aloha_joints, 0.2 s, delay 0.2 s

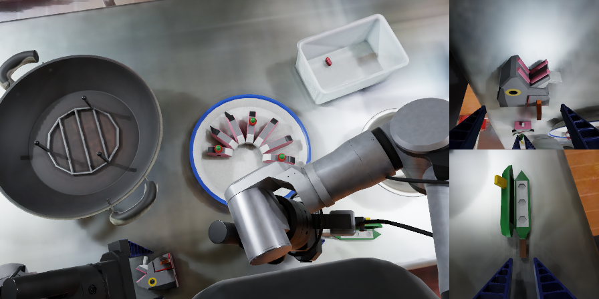R joints -81 -34 97 -114 -76 100 114, 194 -203 29, -10 -61 -79, -99 16 0, 25. L joints -37 92 -78 -139 62 24 -68, 171 153 48, 6 -50 -87, 99 10 1, 87. Camera 155 11 838, 30 -5 -95, -17 -99 0
[-0.653, 1.613, -1.362, -2.433, 1.077, 0.421, -1.179, 0.84, -1.407, -0.601, 1.700, -1.995, -1.325, 1.739, 1.987, 0.24]

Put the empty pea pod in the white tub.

[-0.653, 1.613, -1.362, -2.433, 1.077, 0.421, -1.179, 0.85, -1.443, -0.602, 1.784, -1.986, -1.328, 1.660, 1.991, 0.25]
